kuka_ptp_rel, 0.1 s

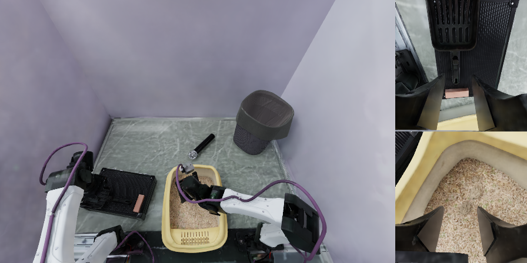R joints 63 88 51 -7 17 27, 207 31 100, 57 49 -66, 53 -83 -16, 58. L joints 16 61 63 -77 -19 -64, 173 380 186, 16 38 -91, 98 -17 10, 45. Camera -50 -2 858, 63 -4 -78, -3 -100 3

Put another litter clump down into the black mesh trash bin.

R: PTP_REL {A1 -0.03, A2 0.58, A3 -0.59, A4 1.00, A5 -0.04, A6 -0.03}
R: GRIP(57.9)
L: GRIP(45.5)
